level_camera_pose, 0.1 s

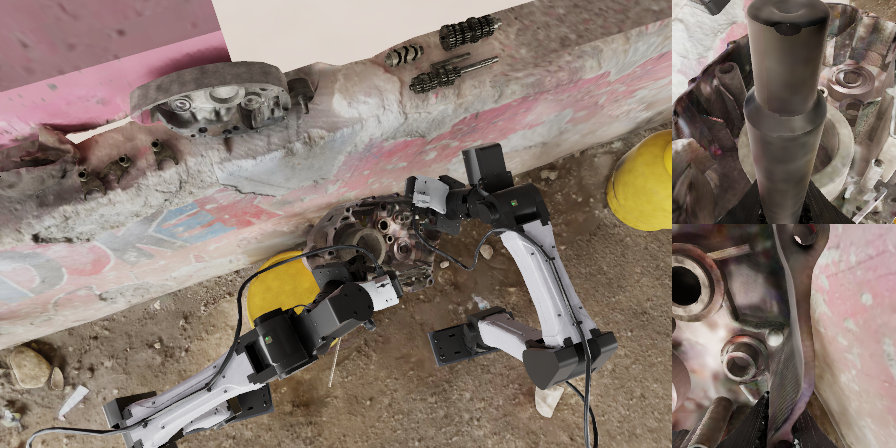R 163 856 329, -60 77 23, 18 -15 97, 9. L 39 773 195, 39 56 73, 38 63 -68, 11. Camera 1120, 0 95 33, 100 0 0
R541714332440577523518485597009 L510693299539556573538563432011

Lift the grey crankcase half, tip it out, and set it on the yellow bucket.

R527708328434572519525497597000 L494680300545555571549552430000
